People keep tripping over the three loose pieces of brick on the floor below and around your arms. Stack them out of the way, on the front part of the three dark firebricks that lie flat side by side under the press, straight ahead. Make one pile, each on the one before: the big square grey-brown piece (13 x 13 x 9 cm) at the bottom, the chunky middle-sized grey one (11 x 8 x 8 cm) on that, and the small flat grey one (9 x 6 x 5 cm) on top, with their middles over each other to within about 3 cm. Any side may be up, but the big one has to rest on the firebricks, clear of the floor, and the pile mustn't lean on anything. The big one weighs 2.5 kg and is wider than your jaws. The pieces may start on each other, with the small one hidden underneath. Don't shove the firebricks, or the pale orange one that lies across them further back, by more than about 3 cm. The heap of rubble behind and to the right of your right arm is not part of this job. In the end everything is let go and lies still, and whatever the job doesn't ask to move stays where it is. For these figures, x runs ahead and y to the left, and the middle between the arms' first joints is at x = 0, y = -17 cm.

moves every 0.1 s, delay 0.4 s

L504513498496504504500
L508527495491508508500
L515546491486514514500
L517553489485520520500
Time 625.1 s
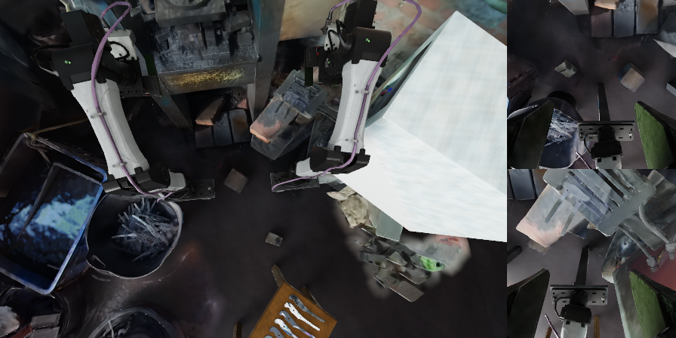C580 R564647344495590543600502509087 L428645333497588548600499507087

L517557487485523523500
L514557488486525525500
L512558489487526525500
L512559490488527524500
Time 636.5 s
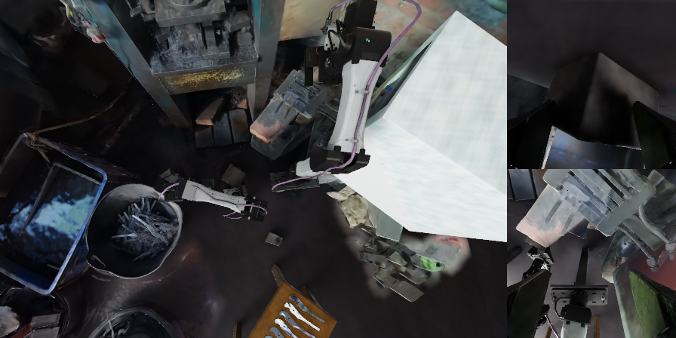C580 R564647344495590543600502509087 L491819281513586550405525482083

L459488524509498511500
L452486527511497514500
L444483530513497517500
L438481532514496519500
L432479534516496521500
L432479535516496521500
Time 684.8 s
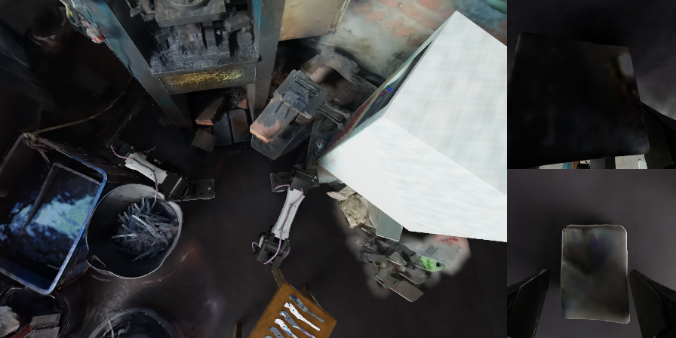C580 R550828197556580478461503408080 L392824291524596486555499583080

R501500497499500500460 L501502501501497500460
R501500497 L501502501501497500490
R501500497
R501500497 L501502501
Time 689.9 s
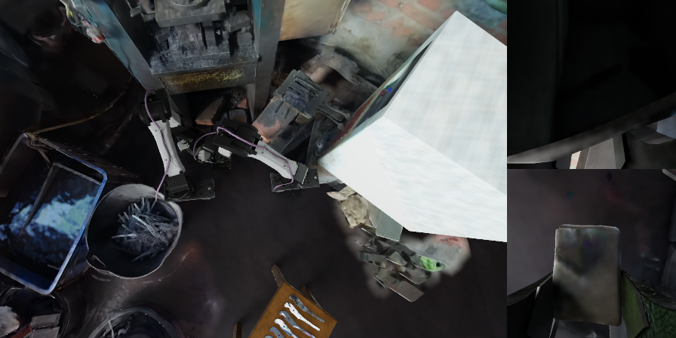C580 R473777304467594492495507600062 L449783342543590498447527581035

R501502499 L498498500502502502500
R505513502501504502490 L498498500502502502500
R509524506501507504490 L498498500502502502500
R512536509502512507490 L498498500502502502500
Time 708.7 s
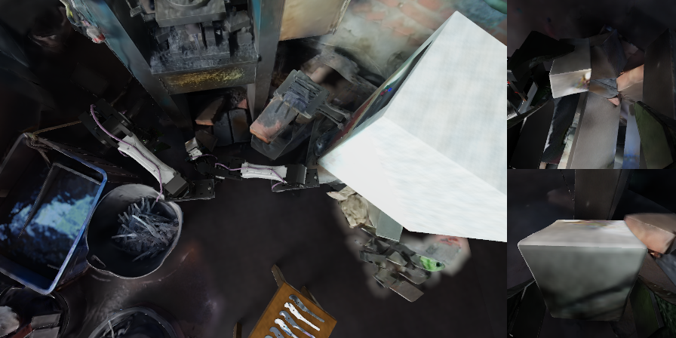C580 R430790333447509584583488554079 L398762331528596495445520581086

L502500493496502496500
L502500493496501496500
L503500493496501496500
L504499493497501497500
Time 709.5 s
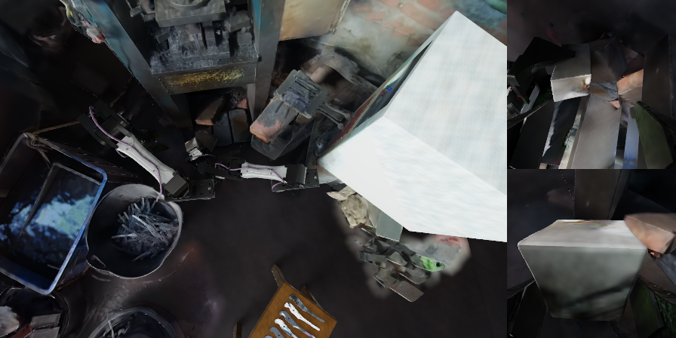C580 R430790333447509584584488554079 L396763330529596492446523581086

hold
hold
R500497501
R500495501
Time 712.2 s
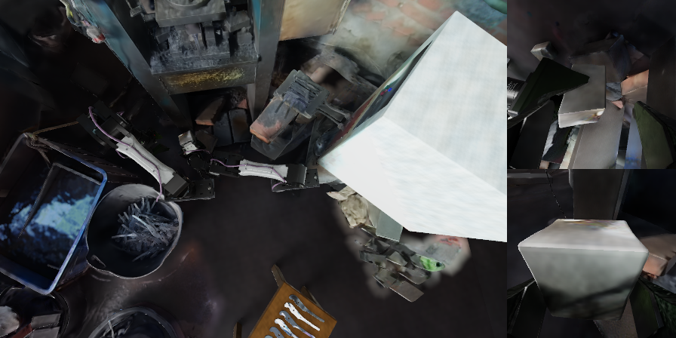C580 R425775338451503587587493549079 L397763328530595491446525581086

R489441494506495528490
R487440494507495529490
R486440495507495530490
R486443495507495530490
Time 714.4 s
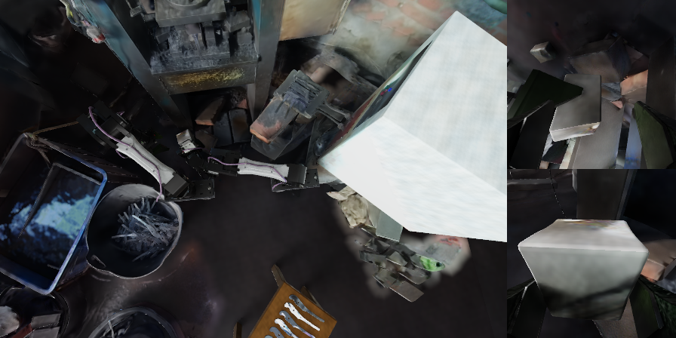C580 R425769337449506586585493551079 L397763328530595491446525581086

R502506517487493485490
R507522511485492480490
R511531507484491477490
R513532505484491476490
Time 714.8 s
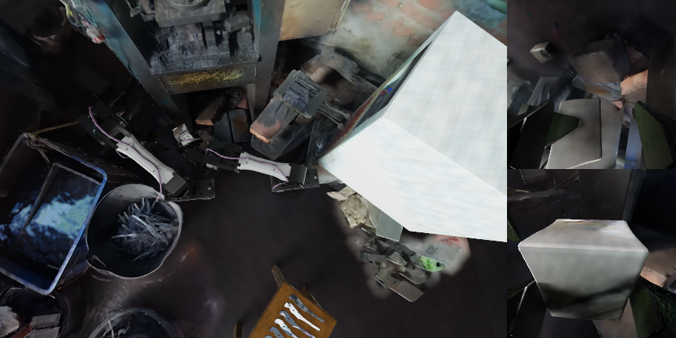C580 R423757341445510583583501555079 L397763328530595491446525581086

R514528506484491477490
R513522508485492478490
R511515509486493480490
R508510511487494481490
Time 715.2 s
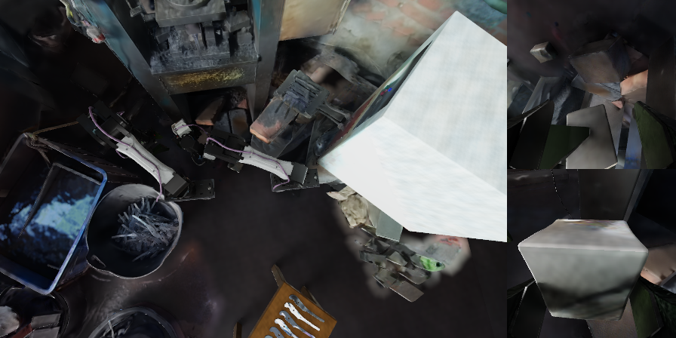C580 R423758346441530575578496563079 L397763328530595491446525581086

R506505512488493482490
R506503512488493481490
R510503510488492480490
R514506508488492479490
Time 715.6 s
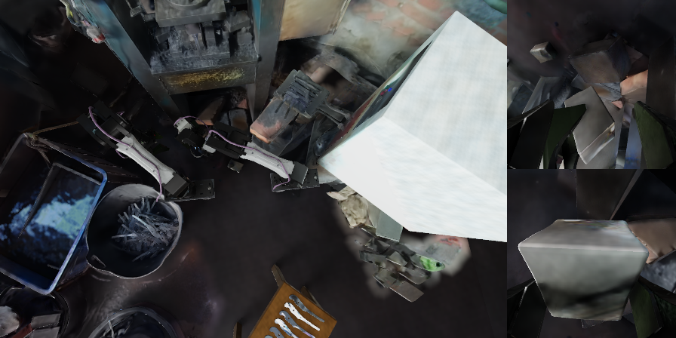C580 R428767346445556562570491571079 L397763328530595491446525581086

R516508504491493482490
R521515500490494481490
R525521496490494480490
R527524494489494479490
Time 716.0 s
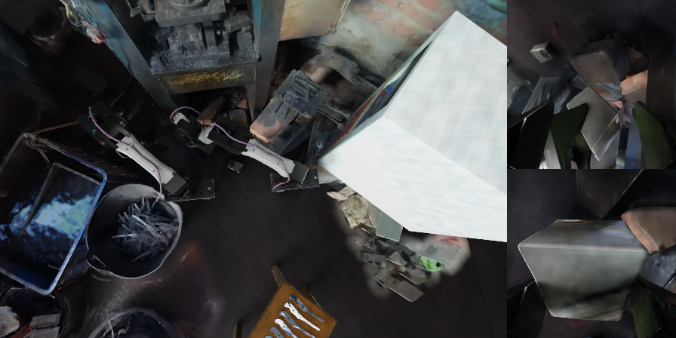C580 R428768349449570549564492577079 L397763328530595491446525581086

R527527495490495481490
R531534494490495480490
R537542492488495478490
R542549489487495476490
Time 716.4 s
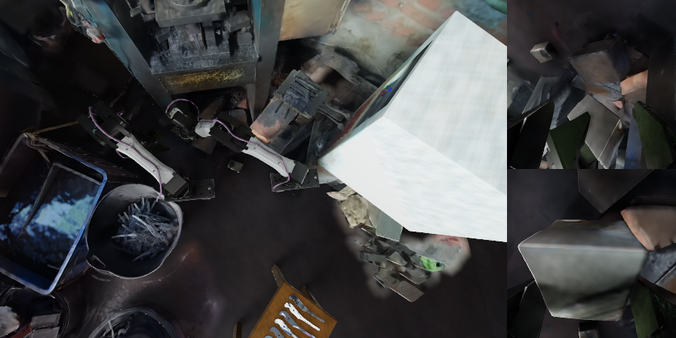C580 R428765351453578542559493580079 L397763328530595491446525581086

R543554486488496477490
R545557482489497478490
R544556481490498480490
R540552481491498482490
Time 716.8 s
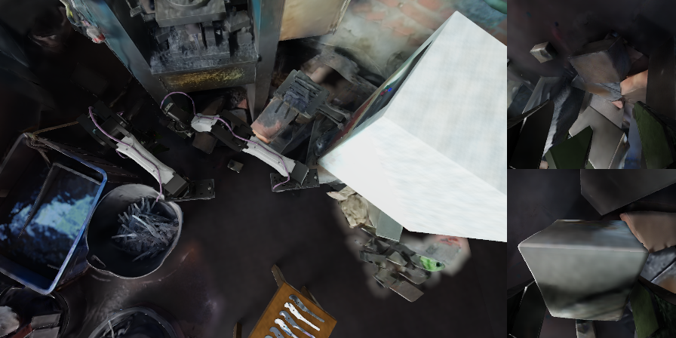C580 R425760353453580537556494583079 L397763328530595491446525581086

R536549483492498483490
R535548485492498484490
R534547485492498484490
R533541485493499485490
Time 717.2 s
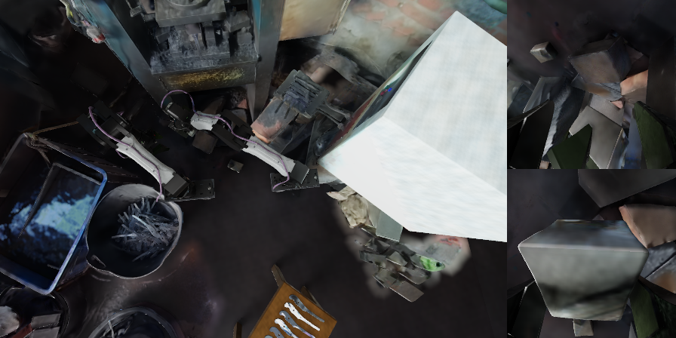C580 R428761353457584534555494583079 L397763328530595491446525581086

R529530487494500487490
R522518490495500491490
R512506494497500494490
R505499498
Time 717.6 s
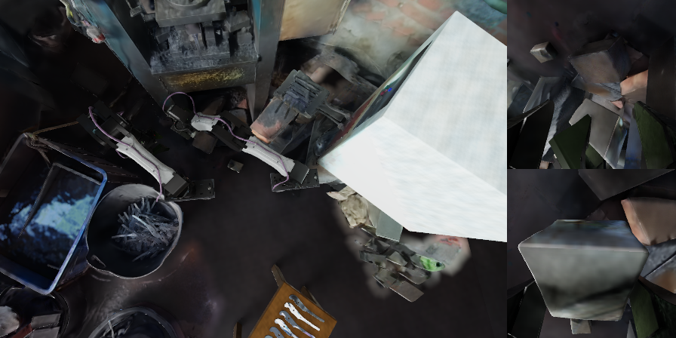C580 R430767352460586532553493585079 L397763328530595491446525581086

R502498499
R501498499
R502499499
R501499499
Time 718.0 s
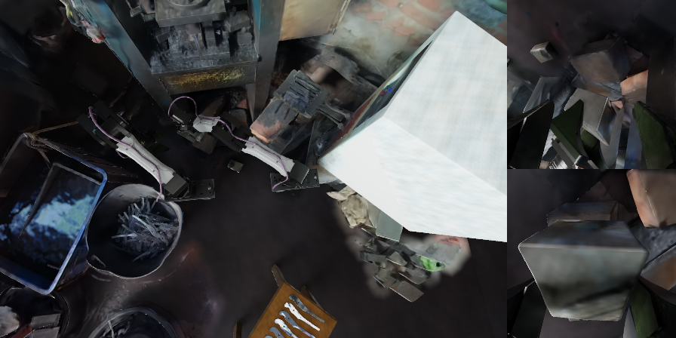C580 R436774350468591528552492585079 L397763328530595491446525581086

hold
hold
hold
hold
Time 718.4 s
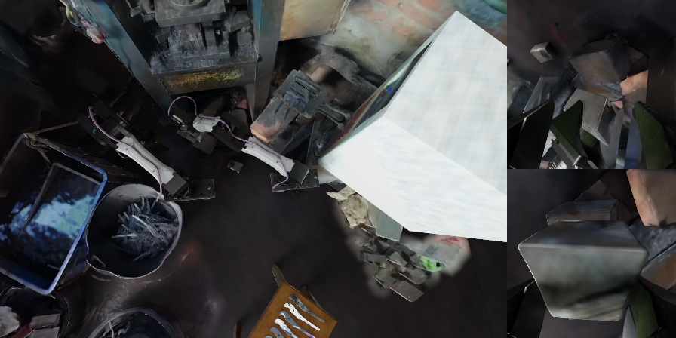C580 R437774349469591527552492585079 L397763328530595491446525581086

hold
R502503499
R503506499
R503508498
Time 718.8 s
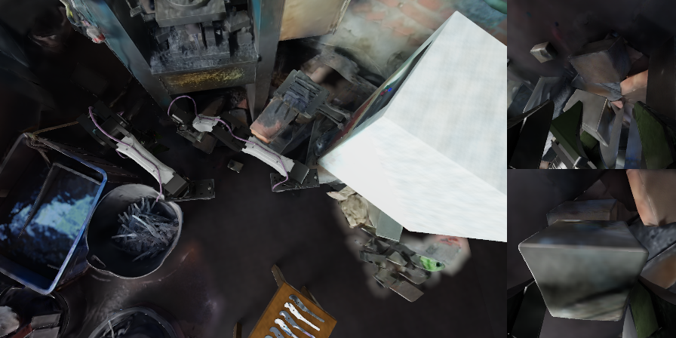C580 R436773349469591527552492585079 L397763328530595491446525581086

R504510498499500499490
R506513497
R506515497
R507517496498500498490
R508520496
R508520496
R508519496
R507517496498500498490
R506516497
R506517497
R508518496
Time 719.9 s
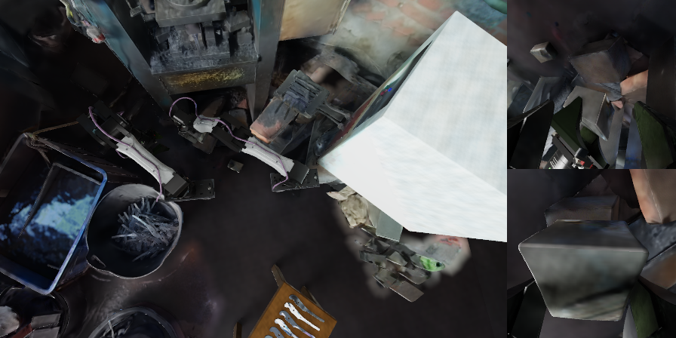C580 R438776349470592526552492585079 L397763328530595491446525581086

R508517496498500498490
R508518496
R508519496498500498490
R508519496497500498490
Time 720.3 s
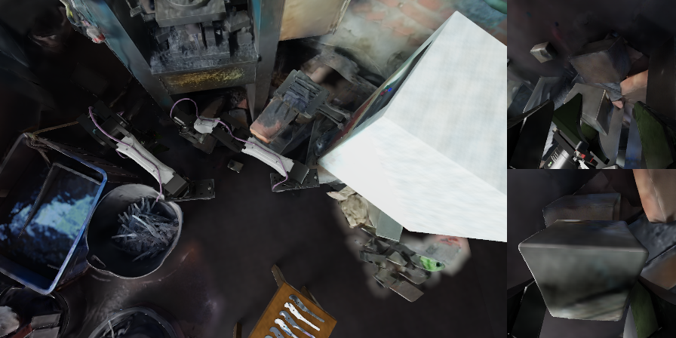C580 R438778348471592526552492585079 L397763328530595491446525581086

R507518497497500498490
R507517496497500498490
R509516495497500498490
R510518494497499497490
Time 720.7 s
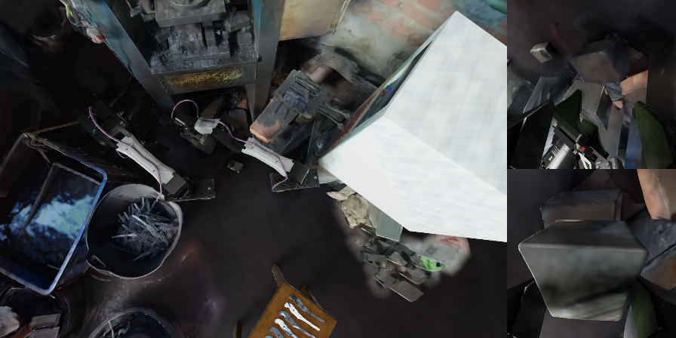C580 R439781348472593525551492585079 L397763328530595491446525581086

R511520494496499497490
R511521494496499497490
R511521493496500497490
R511520493496500497490
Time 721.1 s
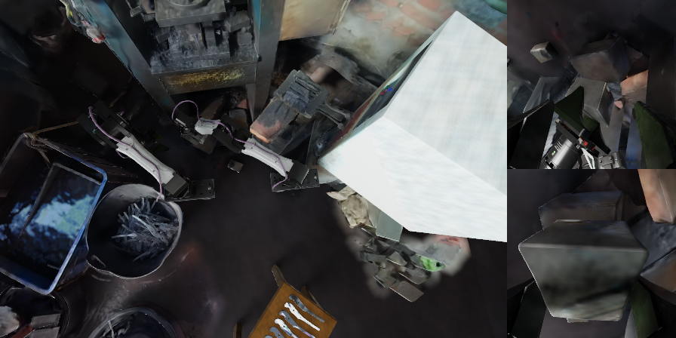C580 R439783348472593525552492585079 L397763328530595491446525581086

R510518493497499498490
R509517493497499498490
R508518494497499498490
R508520494497499498490
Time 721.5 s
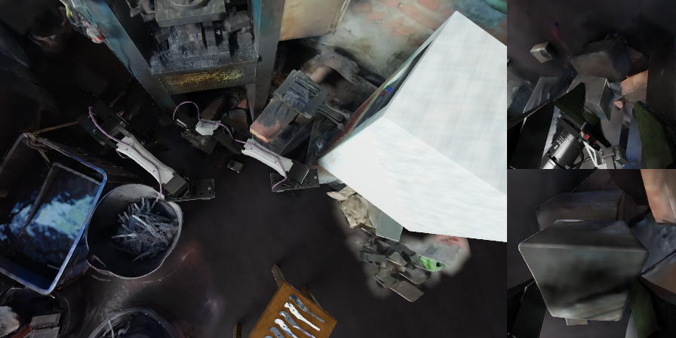C580 R439786348472593525552492585079 L397763328530595491446525581086

R508521494497499498490
R510520493496499497490
R510518493497499498490
R509517493497499498490
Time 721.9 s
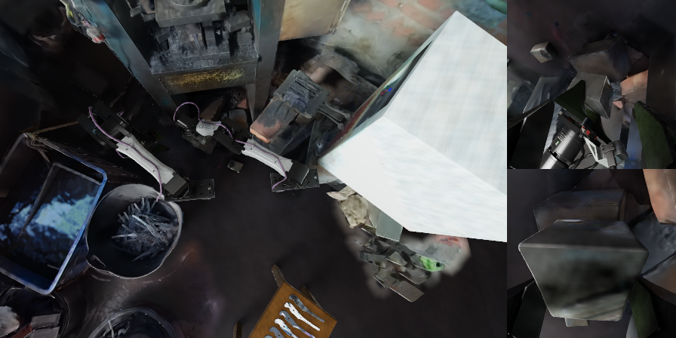C580 R440787348472593525552492585079 L397763328530595491446525581086

R509517494497500498490
R509519494497499498490
R509520494497499498490
R510519493497500498490
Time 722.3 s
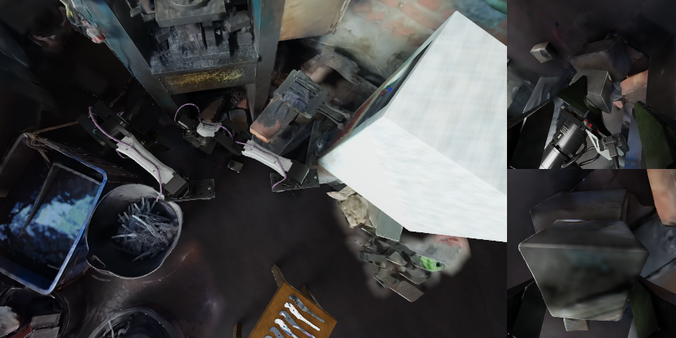C580 R440790348473593525551492585079 L397763328530595491446525581086

R510519493497500497490
R511521492496500497490
R511523492496500497490
R513522491496500497490
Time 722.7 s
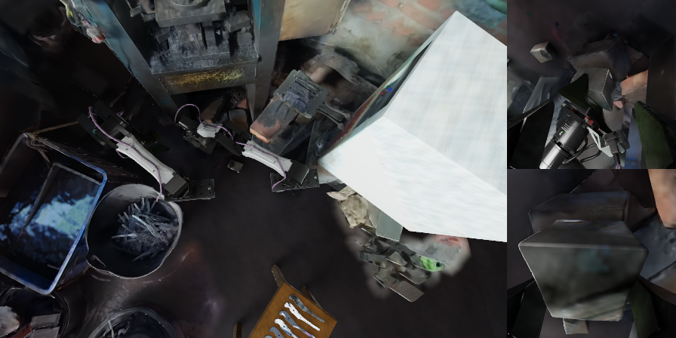C580 R439792348472593525551492585079 L397763328530595491446525581086

R514521490496500496490
R515520489496500496490
R515520489496500496490
R515520489496500496490
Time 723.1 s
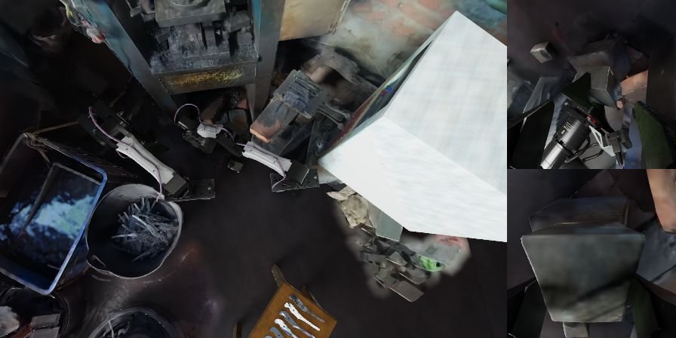C580 R438793349471592526551492585078 L397763328530595491446525581086

R515520489496500496490
R515520489496500496490
R515520489496500497490
R516523488496500497490
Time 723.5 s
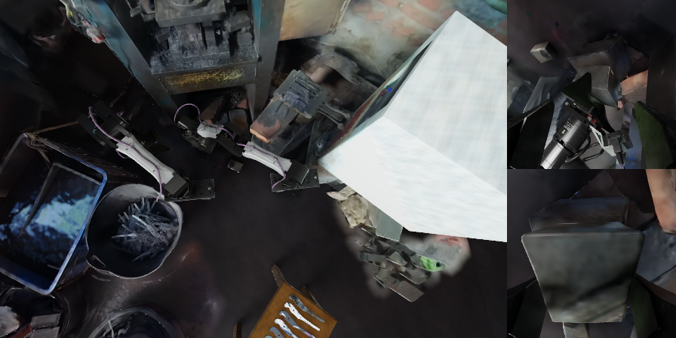C580 R438793349471592526551492585078 L397763328530595491446525581086

R518526487496500496490
R521529483494500495490
R524532479494499494490
R524532479494499494514
R524532478493499493510
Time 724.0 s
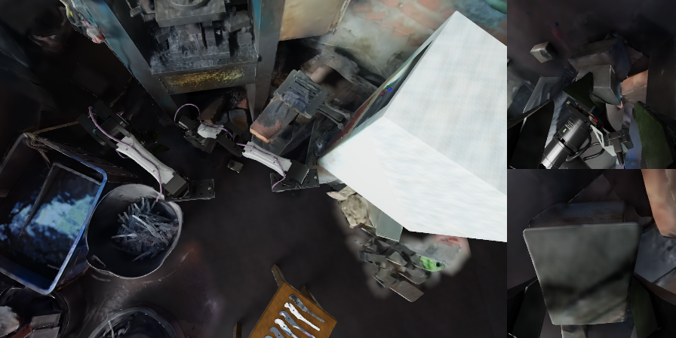C580 R438793351470591528552491585078 L397763328530595491446525581086

R526531475492499492509
R526529476492499491500
R526529477492499491500
R526529477492499491500
